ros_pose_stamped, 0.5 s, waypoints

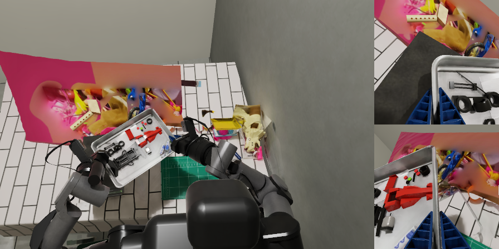R 419 91 308, 57 61 -54, 49 -79 -37, 9. L 359 392 304, 66 20 -72, 51 -82 25, 9. Camera 8 44 1285, 43 -2 -90, -5 -100 0
right_pose: {position: {x: 0.4187, y: 0.0910, z: 0.3081}, orientation: {x: -0.864, y: -0.158, z: -0.383, w: 0.285}}
right_gripper: {position: 0.0094}
left_pose: {position: {x: 0.3585, y: 0.3925, z: 0.3041}, orientation: {x: 0.879, y: 0.298, z: 0.373, w: 0.013}}
left_gripper: {position: 0.0088}

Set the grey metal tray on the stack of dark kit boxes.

right_pose: {position: {x: 0.4166, y: 0.2046, z: 0.2953}, orientation: {x: -0.846, y: -0.245, z: -0.348, w: 0.322}}
right_gripper: {position: 0.0000}
left_pose: {position: {x: 0.2977, y: 0.4878, z: 0.2960}, orientation: {x: 0.843, y: 0.386, z: 0.375, w: -0.023}}
left_gripper: {position: 0.0000}
